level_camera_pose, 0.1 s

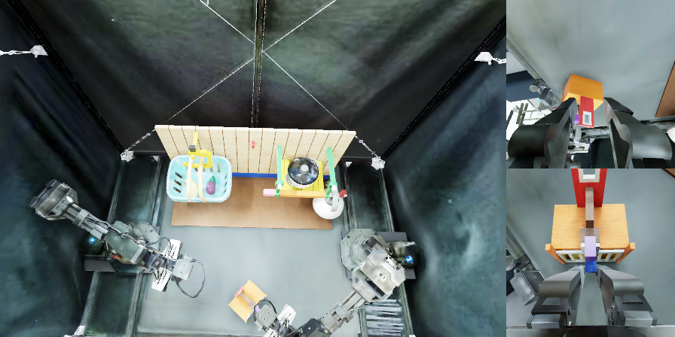R 62 1143 -14, -48 77 43, 67 0 74, 13. L -200 1025 118, 48 87 -12, 27 -1 96, 27. Camera 1228, 2 90 44, 100 -2 0
R515786246452577543567500574013 L450756279548587488527499596027

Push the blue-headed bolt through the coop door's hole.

R515786246453577543567500574038
